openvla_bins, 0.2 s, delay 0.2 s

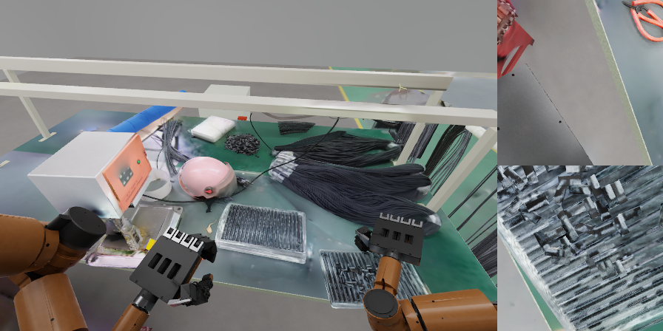R 477 287 781, 13 73 67, -94 31 -16, 29, tips -96 -78 144, -90 -106 146, -66 -123 145, -38 -91 42, -19 -109 35. L -118 297 630, 37 61 71, -17 -70 69, 41, tips -94 77 146, -98 118 149, -73 135 148, -37 90 43, -19 109 34. Base. Head 0 39. Camera 787, 0 -78 -63

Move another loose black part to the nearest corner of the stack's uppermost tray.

125 131 132 128 109 112 50 128 128 128 128 128 128 128 128 128 128 128 128 128 128 128 128 128 128 128 128 128 67 128 128 128 128 128 128 128 128 128 128 128 128 128 128 128 128 128 128 128 128
